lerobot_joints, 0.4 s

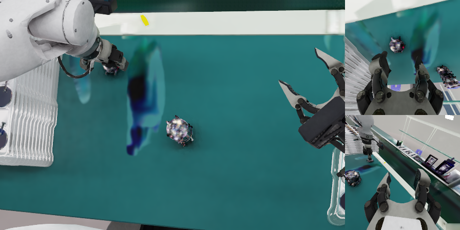R joints -33 1 -8 -113 -47 8 -44, 377 -253 252, 73 68 -1, 64 -68 36, 66. L joints 13 -63 5 -75 -3 39 -63, 436 139 59, 0 0 -100, -13 -99 0, 65. Camera 199 -178 859, 15 20 -97, 8 -98 -19
{"right_j1.pos": -33.1, "right_j2.pos": 0.5, "right_j3.pos": -8.2, "right_j4.pos": -112.8, "right_j5.pos": -47.4, "right_j6.pos": 8.2, "right_j7.pos": -44.0, "right_grip.pos": 54, "left_j1.pos": 13.2, "left_j2.pos": -63.4, "left_j3.pos": 4.8, "left_j4.pos": -74.8, "left_j5.pos": -3.2, "left_j6.pos": 39.4, "left_j7.pos": -62.5, "left_grip.pos": 54}

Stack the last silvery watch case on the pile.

{"right_j1.pos": -33.1, "right_j2.pos": 0.5, "right_j3.pos": -8.2, "right_j4.pos": -112.8, "right_j5.pos": -47.4, "right_j6.pos": 8.2, "right_j7.pos": -44.0, "right_grip.pos": 55, "left_j1.pos": 15.4, "left_j2.pos": -63.2, "left_j3.pos": 2.0, "left_j4.pos": -71.6, "left_j5.pos": -5.5, "left_j6.pos": 43.8, "left_j7.pos": -60.4, "left_grip.pos": 55}
